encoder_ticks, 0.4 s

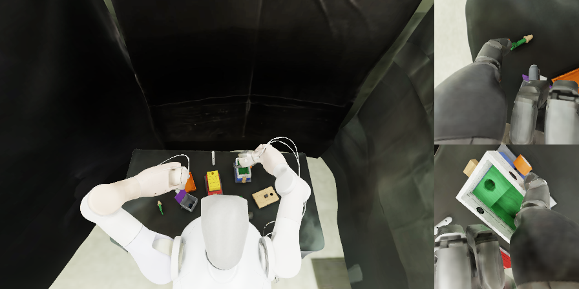R joints 101 -20 -56 49 -127 -50 28, 588 -152 96, 49 3 -87, 4 -100 -1, 92, tips -62 -44 199, -60 -156 198, -22 -78 97, -3 -80 91, 16 -85 80. L joints 149 -44 -60 121 -126 36 33, 356 277 245, 7 77 -63, 49 -58 -65, 44, tips -48 71 197, -46 125 198, -25 78 97, -3 80 93, 15 86 83. Camera -113 10 1352, 56 0 -83, 0 -100 -1
3198,1824,1409,2601,601,1479,2371,92,-62,-44,199,-60,-156,198,-22,-78,97,-3,-80,91,16,-85,80,3747,1547,1365,3420,613,2459,2419,44,-48,71,197,-46,125,198,-25,78,97,-3,80,93,15,86,83

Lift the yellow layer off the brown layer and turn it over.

3267,1801,1414,2659,624,1504,2407,95,-62,-45,199,-60,-156,198,-22,-78,97,-3,-80,91,16,-86,80,3747,1547,1365,3420,613,2459,2419,46,-47,71,197,-46,125,198,-25,78,97,-3,80,93,15,86,83
